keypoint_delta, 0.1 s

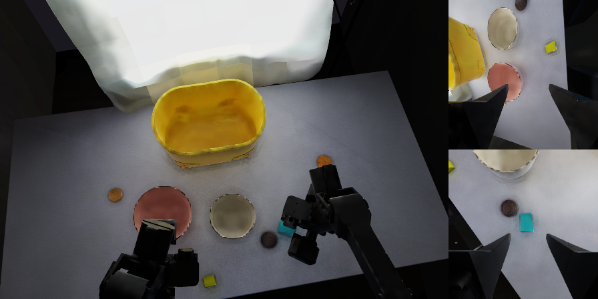R 191 920 204, -22 97 9, 39 0 92, 61. L -122 829 112, 11 93 34, -2 34 -94, 70. Camera 996, 0 91 41, 100 0 0

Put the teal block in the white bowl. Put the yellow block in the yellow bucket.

R498499500501500497503499506 L525518500468499485522517471
